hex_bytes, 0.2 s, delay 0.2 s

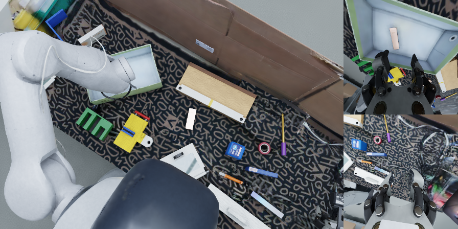R 467 1036 -122, 12 85 51, 98 0 -21, 41. L -196 1163 327, -13 97 22, 86 0 51, 55. Camera 1272, 0 99 17, 100 0 0

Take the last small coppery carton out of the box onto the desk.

800800800800800800ABC83C7C489B8127F77A6894
